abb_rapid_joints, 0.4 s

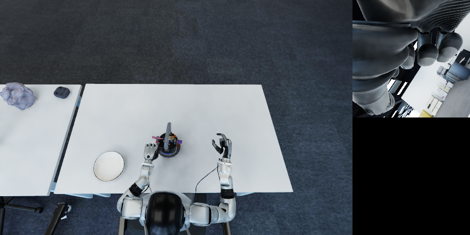R joints 0 -49 -4 -13 15 3 -10, 353 -216 273, 50 84 19, 66 -52 54, 31, tips -40 72 130, -38 116 130, -32 75 77, -47 78 73, -57 81 60. L joints 2 23 -34 -20 63 33 1, 331 85 111, 55 -48 -68, 80 8 59, 14, tips 15 82 129, 12 109 128, 14 81 76, 29 84 75, 42 84 66. Camera -6 -28 1121, 48 2 -88, 8 -100 2
T_ROB_R: MoveAbsJ [0.1,-49.1,-3.8,-12.7,15.2,3.0,-10.1], vmax, fine, tool0;
T_ROB_R: g_MoveTo 30.9;
T_ROB_R: Set_thumb [-39.5,72.5,130.0];
T_ROB_R: Set_index [-37.8,116.4,129.5];
T_ROB_R: Set_middle [-32.5,75.4,77.3];
T_ROB_R: Set_ring [-47.1,77.8,72.9];
T_ROB_R: Set_little [-57.0,80.7,59.9];
T_ROB_L: MoveAbsJ [2.1,22.9,-33.8,-19.7,62.9,33.5,0.8], vmax, fine, tool0;
T_ROB_L: g_MoveTo 14.0;
T_ROB_L: Set_thumb [14.6,81.9,129.0];
T_ROB_L: Set_index [12.1,109.5,127.8];
T_ROB_L: Set_middle [13.9,81.3,76.4];
T_ROB_L: Set_ring [29.1,83.8,74.7];
T_ROB_L: Set_little [42.4,84.4,66.2];

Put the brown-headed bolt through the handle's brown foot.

T_ROB_R: g_MoveTo 33.7;
T_ROB_R: Set_thumb [-39.7,73.2,129.6];
T_ROB_R: Set_index [-37.9,115.5,129.3];
T_ROB_R: Set_middle [-32.5,75.4,77.4];
T_ROB_L: MoveAbsJ [5.3,19.3,-33.8,-6.1,62.1,24.0,31.2], vmax, fine, tool0;
T_ROB_L: g_MoveTo 0.0;
T_ROB_L: Set_thumb [14.6,81.5,129.2];
T_ROB_L: Set_index [12.1,109.6,127.9];
